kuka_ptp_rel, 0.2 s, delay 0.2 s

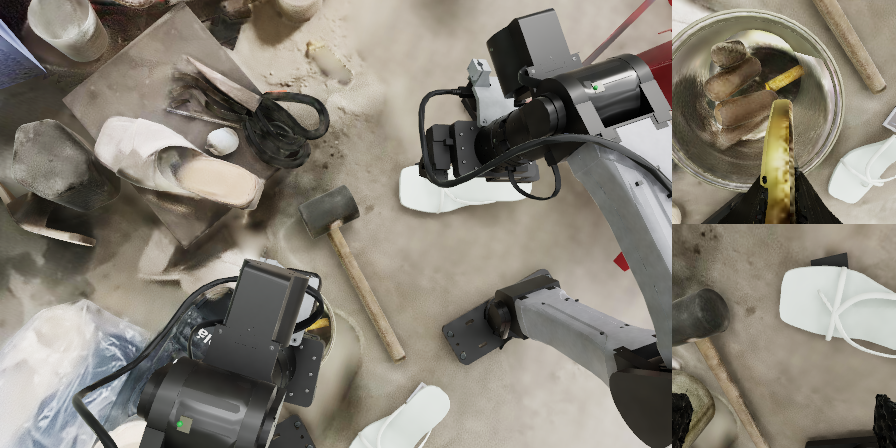R joints -11 73 69 -79 -14 15, 226 -229 183, 16 22 -96, -40 -87 -27, 93. L joints -46 72 77 -88 6 -5, 130 71 213, 0 -15 -99, -67 -74 11, 12. Camera 147 -1 782, 15 -9 -99, -49 -87 0

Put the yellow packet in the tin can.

R: PTP_REL {A1 -0.52, A2 -0.02, A3 -0.28, A4 0.11, A5 0.69, A6 -4.99}
R: GRIP(93.7)
L: PTP_REL {A1 0.57, A2 3.10, A3 -2.70, A4 2.19, A5 1.10, A6 1.75}
L: GRIP(0.0)
